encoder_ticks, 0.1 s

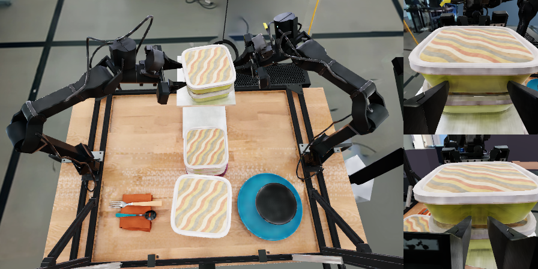R joints -53 88 81 -24 -58 -24, 229 -107 361, -15 95 -26, 99 14 -5, 17. L joints 36 82 75 -11 25 8, 201 58 367, 16 -95 -28, -99 -16 0, 65. Camera -256 16 968, 38 -2 -92, -4 -100 0
1449,3044,2974,1777,1385,1780,17,2459,2982,2902,1918,2338,2136,65

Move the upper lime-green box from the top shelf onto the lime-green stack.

1452,3050,3014,1745,1381,1779,17,2458,2989,2937,1894,2342,2134,66
